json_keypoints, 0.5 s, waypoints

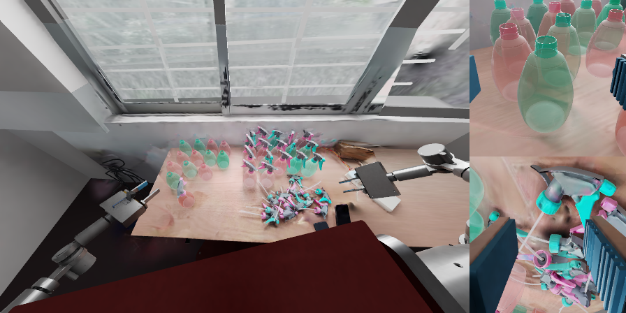R 242 -624 127, 25 45 -86, -96 3 -27, 38. L 415 333 163, 75 -61 -25, -63 -78 -1, 74. Base. Head -11 51. Camera 60 -15 754, 61 -12 -78, -20 -98 0
{"right": {"points": [211.8, -677.5, 230.2, 270.4, -624.7, 135.2, 214.2, -622.8, 119.5]}, "left": {"points": [324.8, 406.6, 192.2, 385.4, 296.8, 162.5, 444.7, 369.7, 163.0]}, "base": [0.0, 0.0, 0.000], "head": [-0.199, 0.899]}

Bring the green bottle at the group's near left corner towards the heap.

{"right": {"points": [237.7, -641.3, 144.2, 298.1, -587.1, 51.2, 246.3, -560.4, 51.3]}, "left": {"points": [327.7, 404.2, 184.2, 387.4, 293.6, 155.8, 447.3, 366.0, 155.1]}, "base": [0.0, 0.0, -0.001], "head": [-0.197, 0.897]}
